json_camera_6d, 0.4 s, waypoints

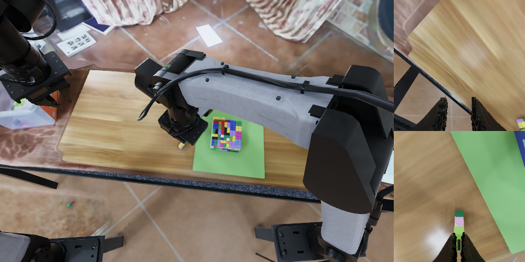R -34 17 550, -3 42 91, 82 53 -22, 6. L -295 -66 448, -4 42 91, 75 -59 30, 23. Camera 550, 3 -41 -91
{"right": {"position": [-0.034, 0.017, 0.550], "rotation": [0.572, -0.737, 0.359, 0.820, 0.528, -0.223], "gripper": 0.006}, "left": {"position": [-0.295, -0.066, 0.448], "rotation": [-0.659, -0.693, 0.292, 0.752, -0.587, 0.301], "gripper": 0.023}}

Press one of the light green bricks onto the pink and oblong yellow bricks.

{"right": {"position": [-0.035, 0.019, 0.552], "rotation": [0.572, -0.737, 0.360, 0.820, 0.527, -0.224], "gripper": 0.000}, "left": {"position": [-0.295, -0.066, 0.448], "rotation": [-0.658, -0.694, 0.292, 0.752, -0.587, 0.301], "gripper": 0.023}}
